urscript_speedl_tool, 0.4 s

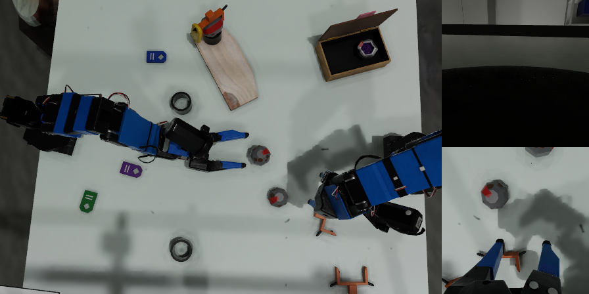R 177 665 24, -10 99 -5, 42 8 90, 45. L 36 688 97, 97 12 -19, 19 2 98, 49. Camera 722, 0 99 16, 100 0 0

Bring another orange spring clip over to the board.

speedl(in_tool([-0.080, -0.011, 0.002, 0.07, -0.02, -0.11]), a=5) # right
rq_move(152) # right
speedl(in_tool([0.000, 0.000, 0.000, 0.00, 0.00, 0.00]), a=5) # left
rq_move(144) # left
